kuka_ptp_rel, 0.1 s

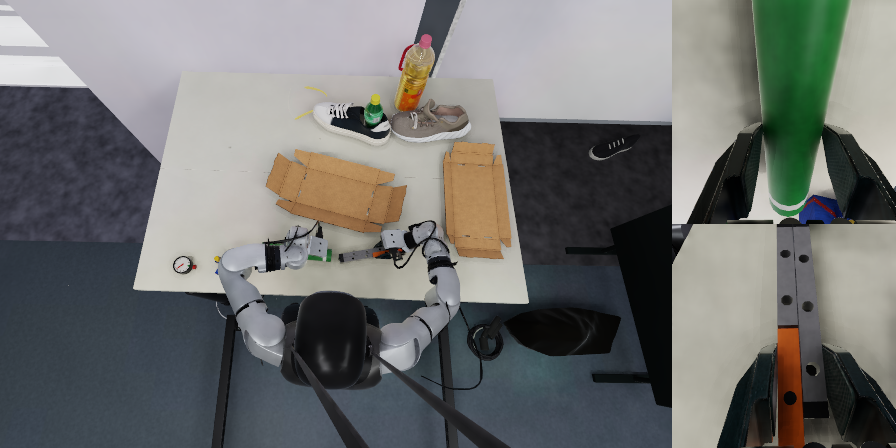R joints -48 -51 47 39 29 -18 85, 270 -123 22, -19 74 -65, 97 23 -3, 26. L joints -74 48 -80 -22 14 78 -85, 254 125 32, 4 13 -99, -100 4 -4, 39. Camera 14 4 1000, 33 0 -95, 6 -100 2

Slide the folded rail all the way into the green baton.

R: PTP_REL {A1 -0.02, A2 -0.06, A3 0.24, A4 -1.03, A5 0.00, A6 0.80, A7 -0.69}
R: GRIP(0.0)
L: PTP_REL {A1 -0.39, A2 -0.13, A3 -0.65, A4 -0.36, A5 -2.29, A6 0.62, A7 2.80}
L: GRIP(0.0)
